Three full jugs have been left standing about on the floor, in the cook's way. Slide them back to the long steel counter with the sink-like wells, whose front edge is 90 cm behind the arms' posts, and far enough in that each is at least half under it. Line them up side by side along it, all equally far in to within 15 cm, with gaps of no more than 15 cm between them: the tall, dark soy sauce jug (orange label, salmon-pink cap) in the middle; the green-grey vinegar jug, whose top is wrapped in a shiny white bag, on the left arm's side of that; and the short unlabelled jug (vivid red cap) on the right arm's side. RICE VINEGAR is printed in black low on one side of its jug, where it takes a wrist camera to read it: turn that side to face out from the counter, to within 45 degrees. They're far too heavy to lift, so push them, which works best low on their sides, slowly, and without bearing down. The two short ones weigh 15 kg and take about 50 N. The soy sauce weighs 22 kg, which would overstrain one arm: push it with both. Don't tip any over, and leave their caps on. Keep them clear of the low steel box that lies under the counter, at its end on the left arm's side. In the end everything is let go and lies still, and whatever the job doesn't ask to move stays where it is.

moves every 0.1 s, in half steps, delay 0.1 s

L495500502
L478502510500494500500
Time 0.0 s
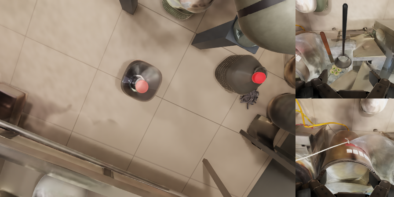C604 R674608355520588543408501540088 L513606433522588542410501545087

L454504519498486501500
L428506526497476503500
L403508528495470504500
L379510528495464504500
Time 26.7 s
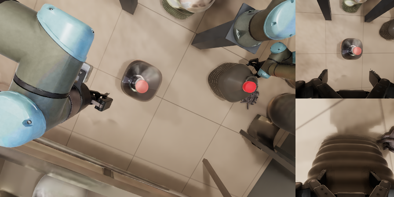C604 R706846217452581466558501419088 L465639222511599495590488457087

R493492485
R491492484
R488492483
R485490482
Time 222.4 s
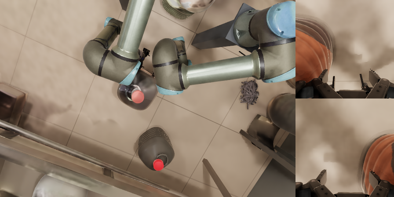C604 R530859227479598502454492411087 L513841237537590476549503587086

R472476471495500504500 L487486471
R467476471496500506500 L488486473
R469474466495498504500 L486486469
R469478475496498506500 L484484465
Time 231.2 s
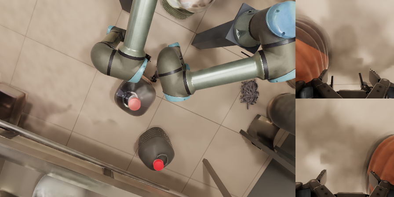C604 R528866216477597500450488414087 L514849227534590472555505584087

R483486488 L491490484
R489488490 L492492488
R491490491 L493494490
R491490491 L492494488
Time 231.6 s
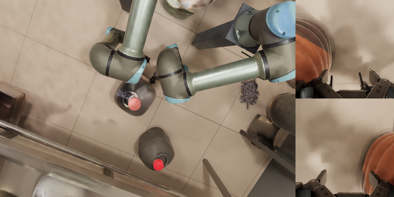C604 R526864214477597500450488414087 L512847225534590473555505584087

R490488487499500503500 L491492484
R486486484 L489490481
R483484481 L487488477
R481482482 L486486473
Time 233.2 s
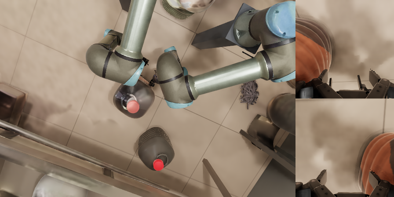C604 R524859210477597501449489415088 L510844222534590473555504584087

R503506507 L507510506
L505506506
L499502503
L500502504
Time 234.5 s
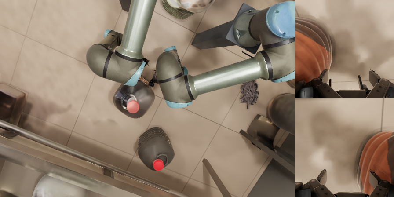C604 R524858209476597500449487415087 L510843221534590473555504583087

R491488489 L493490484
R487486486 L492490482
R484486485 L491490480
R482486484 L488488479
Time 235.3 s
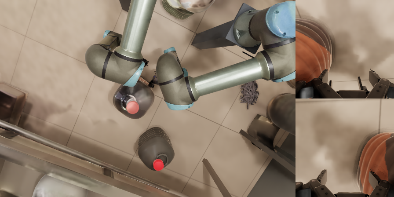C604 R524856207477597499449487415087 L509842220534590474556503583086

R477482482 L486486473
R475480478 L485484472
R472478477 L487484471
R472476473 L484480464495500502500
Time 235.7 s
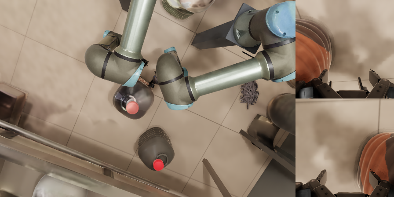C604 R524855207477597499449487415087 L508842219534590474556503583087

R500500500500500500500 L500500500500500500500
R500500500
R502508510 L498498495
R505508506
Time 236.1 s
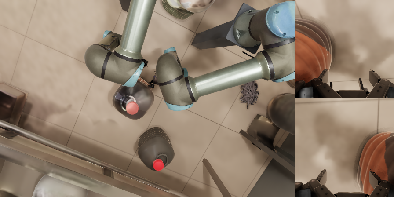C604 R523855207477597499449487415088 L508842219534590474556503583087

R505506506
R502510505 L503508503
R504522509499500503500 L507516506
R506532513 L510524508496500502500
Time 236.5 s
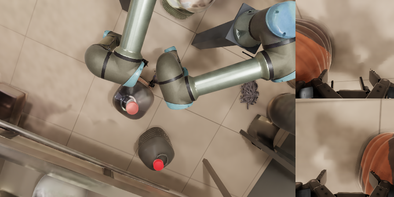C604 R524857208477597499449487415088 L509842220534590474556503583087

R504526509 L508518507
R502526505 L506518504
R502530504 L503520501
R501534502 L504524500
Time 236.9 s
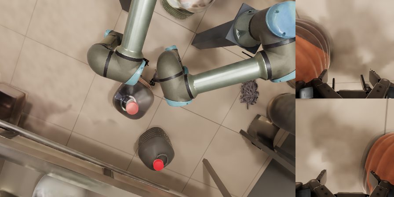C604 R525863210476597499449486415088 L510846220534590472556505583087

R496520495 L498516496
R492506486 L494506487
R488494483 L491496484
R481488482 L489490481
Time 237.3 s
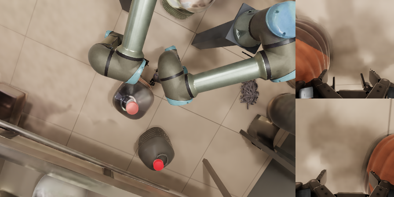C604 R525865209476597499449486415088 L509849219534590473556504583087

R483486488 L490488483
R487490491 L491490484
R490490493 L490490483
R492490493 L488488479
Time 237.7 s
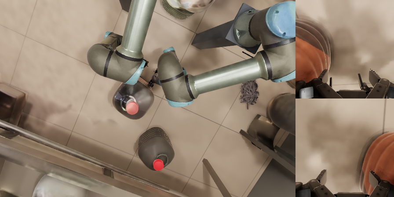C604 R523864207476597499449486415088 L509848219534590474555503583087

R491490491 L487486477
R491488489 L486486473
R488488488 L484486470
R487486486 L483484468
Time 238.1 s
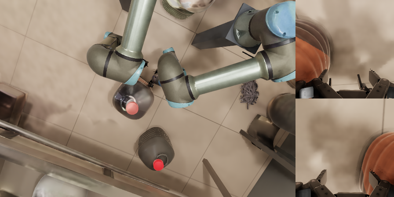C604 R523863206477597499449487415087 L509847219535590475555502583086

R484486485497498503500 L483484468495500502500
R484486485 L483482468495500502500
R484486485 L485482467495500502500
R485486487 L485482467495502502500
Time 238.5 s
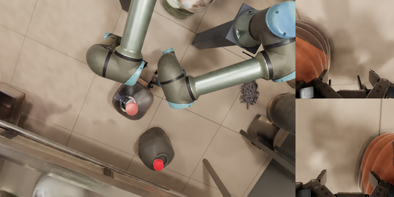C604 R522862205476597498450486415087 L508847217534590475555502583086

R484484485 L485482467494502501500
R485484487 L485482467494500501500
R484484485 L482478460494500501500
R481484482 L481478463
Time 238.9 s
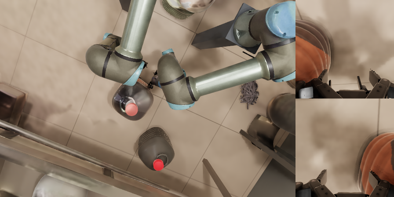C604 R522860204477597499449487415087 L508847218535590475555502583087

R500500500500500500500 L500500500500500500500
L500500500
R504510509 L508512512
R502508505 L508512507
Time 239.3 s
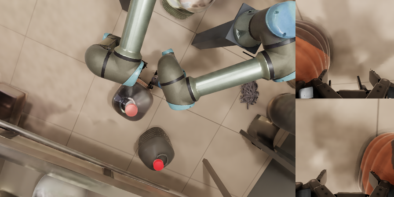C604 R522861204477597499449487415087 L507846217535590475555502583087

R502506504 L504506505
hold
R496492495500502500500 L500496489496502502500
R493486490498506501500 L499492478493506503500
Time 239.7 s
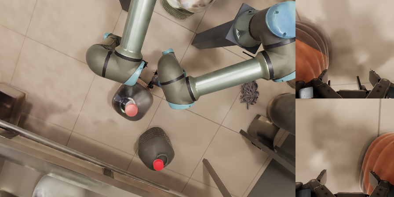C604 R522861204477597499449487415087 L508847217535590475556502583087

R491486491 L499494478493506503500
R491490491 L500498489
R492492493 L498496490
R493490490 L495494489
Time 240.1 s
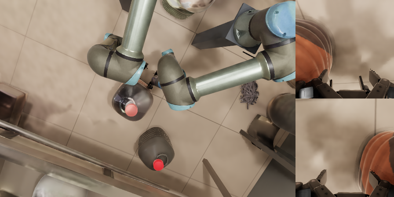C604 R521860203476597499447486416087 L508846215533590471558505582087

R491488489 L493492485
R487486486 L493490484
R484486485 L489488481
R482484484 L488486479
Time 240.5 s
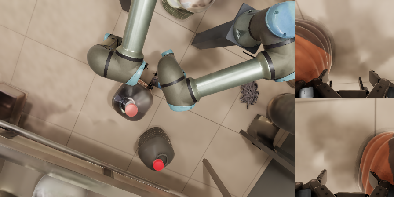C604 R522859203477597499447487416087 L508846215533590472558504582087

R481482482 L487486477
R479482483 L487486477
R478482481 L487486475
R476480480 L487484475
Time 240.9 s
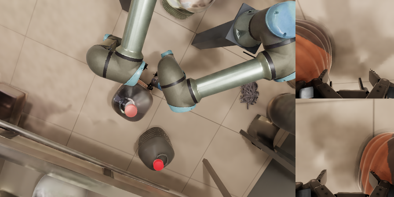C604 R522858202477597499447487416087 L507845214533590473557504582086

R477478478 L485484472
R474476481 L488484473
R478476481497500503500 L487484471495500502500
R472474477 L487482471495500502500
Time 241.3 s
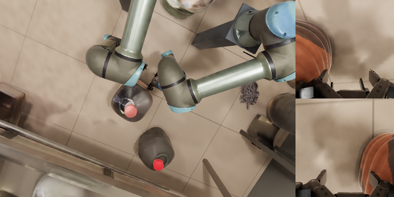C604 R521857202477597499447487416088 L507845214533590473558503582086

R477476478 L485482467493500503500
R478478481 L486482469495502502500
R475474474 L483478462495502502500
R476478476495498504500 L482478464
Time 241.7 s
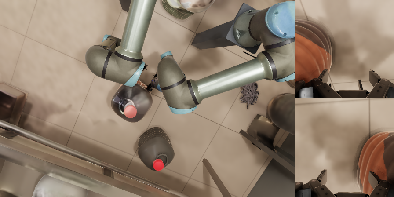C604 R521856201477597499447487416088 L506845214533590473558503582087

R477476473 L479476454493500503500
R471474469495498504500 L480476456495500502500
R474474468495498502500 L481476458493500503500
R472474471495498504500 L480476456493500503500
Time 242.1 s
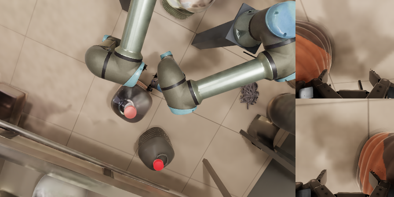C604 R520855200477597499447487416087 L506844213533591473558503582087

R500500500500500500500 L500500500500500500500
R500500500500500500500 L500500500
R499498492 L506500513
R501496493 L502500505
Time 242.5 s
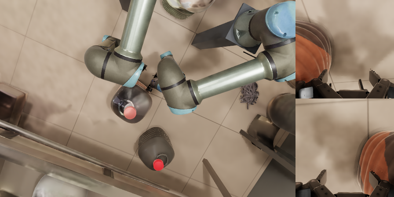C604 R520854199478598499447487416088 L505843213533591473558503582087

L502498505
R500508500 L504506500496500502500
R503522503 L507514501
R505534506499500503500 L512522501496502502500
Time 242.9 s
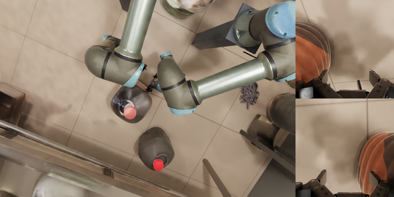C604 R520856199478597498447487416088 L506844213533590472558504582087

R508536507 L512524501
R505536506 L512524501496502500500
R505534506499500503500 L510524502
R499522498 L502514495
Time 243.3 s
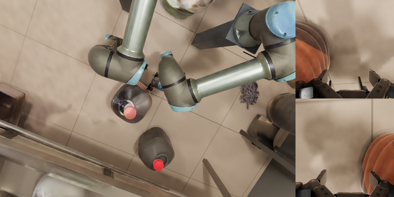C604 R522862200476597498447485416087 L508848213532590470559506581087

R492506488 L497506488
R488494483 L491496484
R484486483 L488488479
R483486488 L490486483
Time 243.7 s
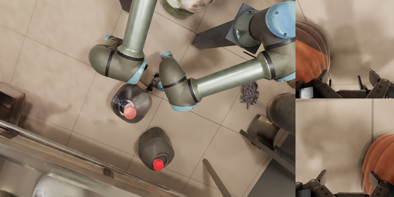C604 R521863199476597498447485416087 L507849212532590470559506581087

R487488491 L494490487
R487488491 L495492489
R485484487 L494492487
R484484485 L492490486
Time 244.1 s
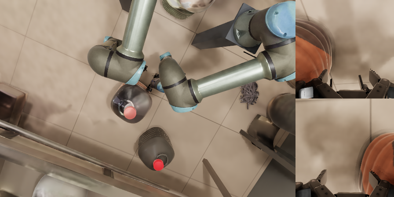C604 R520862198477597499447486416087 L507848211533590471559505581087

R481482482 L490488483
R478482481 L489488481
R478480479 L488486479
R476480480 L488486479
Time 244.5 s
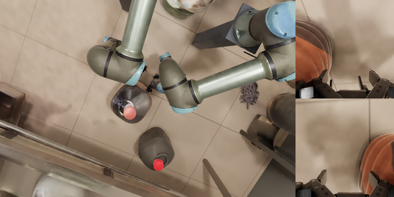C604 R520861198477597499447486416087 L506847210533590471559505581087

R474476477 L487486477
R470474476 L487486475
R472474473 L486484473
R476474480495500504500 L487486475
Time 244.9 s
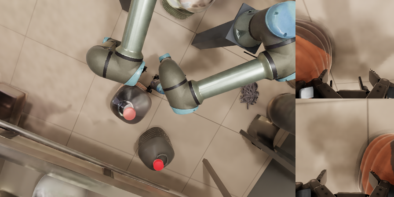C604 R520860197477597499447487416087 L505846209533590472559504581086

R475474474 L486484473495500502500
R474474477495500504500 L487486475
R474472472 L485484472
R500500500500500500500 L500500500500500500500
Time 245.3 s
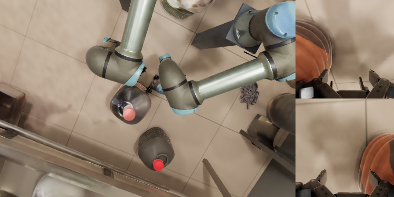C604 R519859196477597498447486417087 L505846209533590471558504581087

R500500500 L500500500
R501506506
R502506504
R501500502
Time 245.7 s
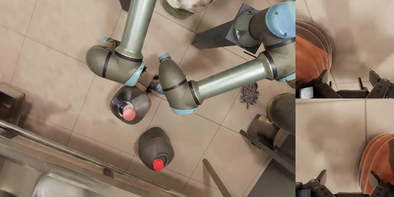C604 R519859196477597498447486417088 L505846209533590471558505581087

hold
R496492495499502503500 L499494492500502500500
R491484489497504503500 L496488482498504501500
R490482487 L495486478
R491486489 L494488481
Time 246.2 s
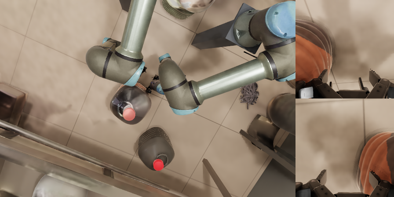C604 R519858195476597498445485418087 L505846208532590471560504580087

R488488488 L492488482
R487486486 L490486478
R484484483 L489484476
R483482481 L487482475
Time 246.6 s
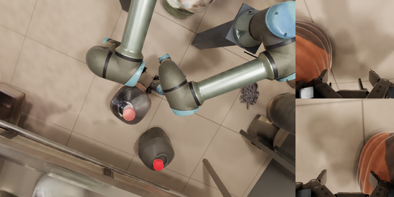C604 R519857195477597499445486418087 L505845208532590472560504580086

R481480482 L486482473
R479480483 L486482473
R475476478 L483480468
R476476476497498503500 L483480466
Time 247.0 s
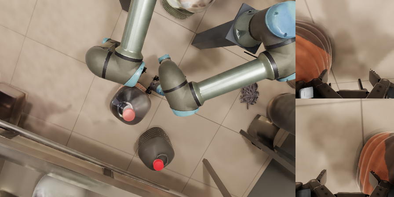C604 R519856194477597499445486418087 L504844208533590472560503580087

R473474475496498506500 L483480466
R473472470 L480476461
R476478480 L485482472
R474472472 L485482472
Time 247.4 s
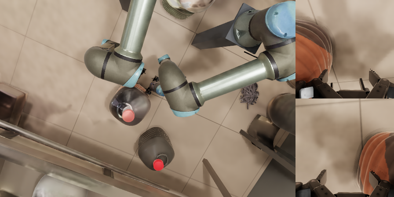C604 R518855193477597498446485417087 L503843206533590472560504580087

R500500500500500500500 L500500500500500500500
R500500500 L500500500
R500504504
R501504502 L502500505
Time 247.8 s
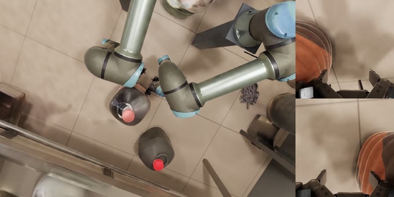C604 R518855193476597498446485417088 L504843207533590472560504580087

hold
R505512502 L504508500
R510524502498502501500 L510516498500502500500
R512532503 L514524496498504501500
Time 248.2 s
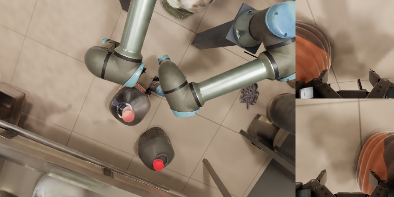C604 R518857194476597498445485418088 L504845207533590472560504580087

R512532501499504503500 L514524496
R512534501 L514526496498504501500
R510530502501504502500 L512522497
R503516497 L503512492
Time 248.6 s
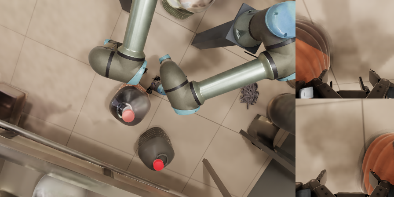C604 R520863194475597498444484419088 L507849207531590470562505578087

R493502490 L494502487
R487492486 L489494485
R482486484 L486488480
R483484486 L489486481
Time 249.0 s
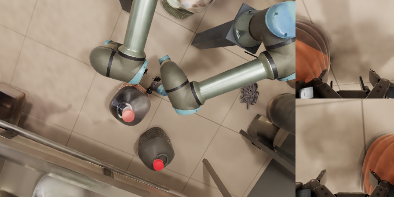C604 R519862192475597498443484419088 L506849205531590470562504578087

R489488490 L493488484
R490490492 L489486481
R488488488 L487486477
R485486487 L487484475
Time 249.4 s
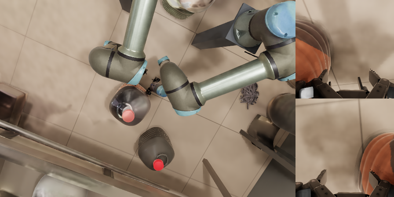C604 R519862192476597499443485419087 L506849205532590471562503579086

R484482485 L486484473
R482482484 L483482472495502502500
R481480482496500502500 L481480467495502502500
R478480481 L480478465
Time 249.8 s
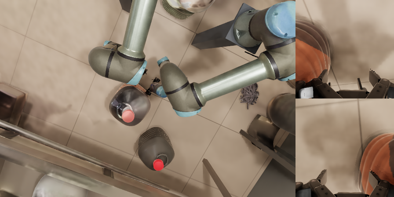C604 R519861191477597499443485419087 L506849206532590472562502579087

R475478478 L478474455495502502500
R472474477495500504500 L477476458495502502500
R478476479 L479476463493500503500
R500500500500500500500 L500500500500500500500
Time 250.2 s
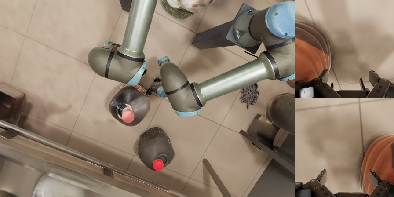C604 R520860191477597499443486419087 L506848206532590472562503578087

R500500500 L500500500
R510512513 L508502518
R509512509 L506502508
R505506506 L502498505
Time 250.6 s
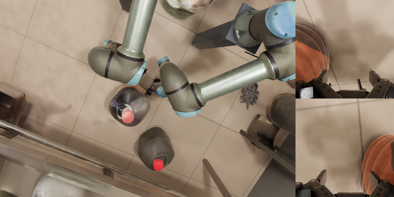C604 R520861192478597499443486419087 L506847207532590471562503578087

hold
R494494496499502503500 L499494487498502501500
R488488492498504505500 L500490476495504502500
R487488491496504506500 L500490471493504503500
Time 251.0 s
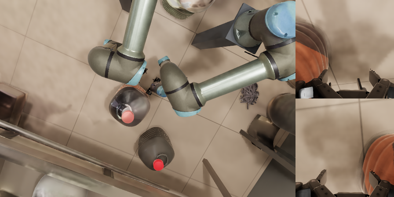C604 R520861192477597499443485419087 L506847206531590471563503578087

R489488490 L496490477
R491490491 L495494489
R492490493 L494494492
R491490491 L492492488
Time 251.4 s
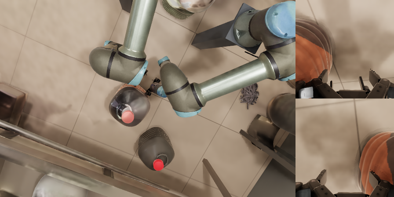C604 R518859190475597498442483420087 L506846203530590468564506577087

R493490490 L492490488
R493488490 L492490488
R491488491 L492490486
R489486490 L491490484
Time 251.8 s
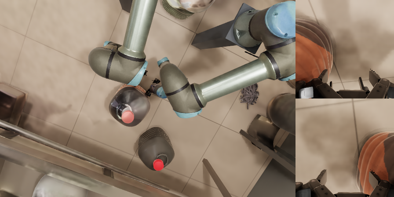C604 R518858190476597498442484420087 L505845203530590469563505577087

R487486486 L489488481
R484484485 L488486479
R483482481 L485484476
R481480482 L485482476
